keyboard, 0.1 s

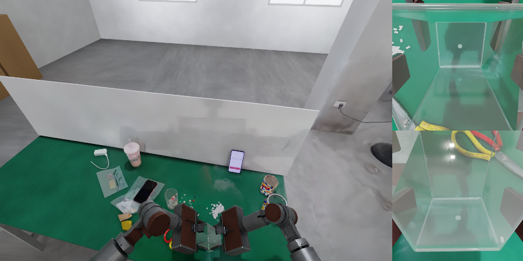R 73 847 287, -63 78 0, 0 -1 100, 70. L 30 825 288, 63 78 1, 2 1 -100, 84. Base. Camera 950, 0 66 75, 100 0 0

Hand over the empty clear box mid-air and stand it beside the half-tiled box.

R> x41 L> a1 r3 s1
